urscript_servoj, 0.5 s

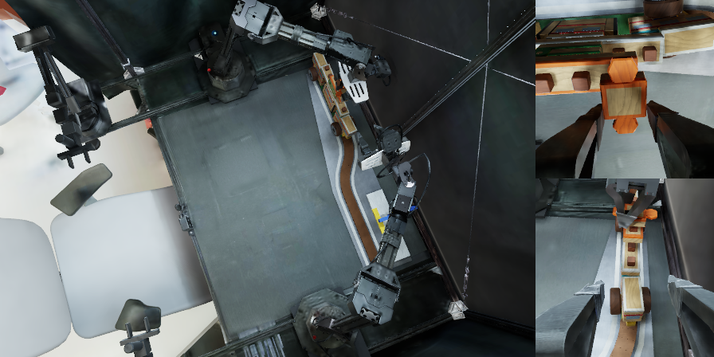R joints -47 16 -1 74 44 -93, 310 30 245, 0 92 -39, 100 3 6, 46. L joints 48 15 -14 -1 91 -40, 304 188 192, -4 2 -100, -4 -100 -2, 31. Camera -107 -197 1349, 8 18 -98, 93 -37 1
servoj([-0.8249, 0.2850, -0.0154, 1.2968, 0.7741, -1.6285]) # right
rq_move(67) # right
servoj([0.8440, 0.2581, -0.2385, -0.0123, 1.5921, -0.7023]) # left
rq_move(130) # left

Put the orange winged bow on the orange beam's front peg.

rq_move(63) # right
servoj([0.8490, 0.2366, -0.1758, -0.0125, 1.5299, -0.6933]) # left
rq_move(255) # left
